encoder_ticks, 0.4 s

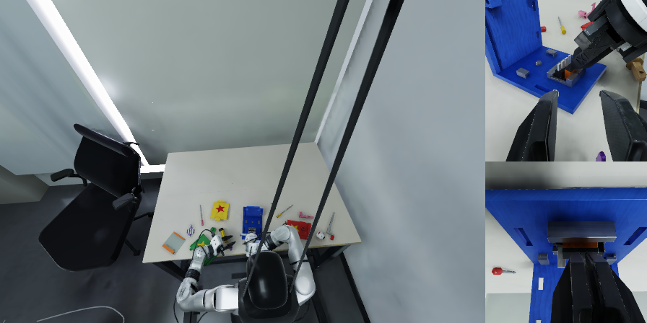R joints -102 -14 113 -10 -25 42 64, 304 9 42, 61 -9 -78, 15 99 0, 0. L joints -12 64 -27 6 -53 -18 -50, 262 115 83, 39 -90 -18, -92 -40 0, 28. Camera -77 75 1094, 65 -4 -76, -9 -100 -2
892,1886,3335,1936,1759,2524,2777,0,1912,2777,1738,2114,1443,1838,1476,28

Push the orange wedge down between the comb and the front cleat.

869,1867,3324,1903,1759,2526,2788,19,1912,2777,1738,2114,1443,1838,1476,26
